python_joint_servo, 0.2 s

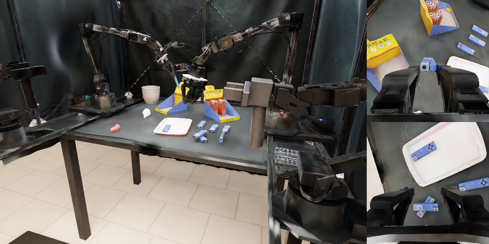R joints 18 -2 23 -1 48 35, -124 -88 141, -11 33 -94, 95 -25 -19, 45. L joints 13 -14 27 8 40 -22, 102 78 222, 20 -58 -79, -88 -46 12, 24. Camera -979 -378 350, 89 33 -32, 35 -94 0
right.servo_j([0.312, -0.035, 0.404, -0.011, 0.829, 0.604])
right.gripper.move(0.045)
left.servo_j([0.224, -0.249, 0.468, 0.133, 0.695, -0.392])
left.gripper.move(0.024)

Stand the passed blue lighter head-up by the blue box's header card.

right.servo_j([0.381, 0.021, 0.384, -0.011, 0.915, 0.723])
right.gripper.move(0.046)
left.servo_j([0.279, -0.204, 0.453, 0.151, 0.732, -0.439])
left.gripper.move(0.000)
